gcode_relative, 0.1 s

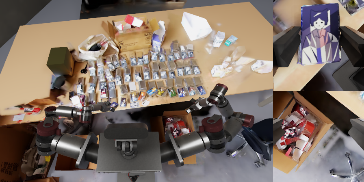R 321 -458 145, 31 3 -95, 62 -76 18, 83. L 391 187 19, 41 -34 -85, -62 -78 1, 51. Camera -142 -46 1216, 50 1 -87, -1 -100 -2

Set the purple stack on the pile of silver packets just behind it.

T2 G91 G1 X-0.2 Y-1.5 Z0.7 A-0.2 B-0.1 C-0.2 S9.8
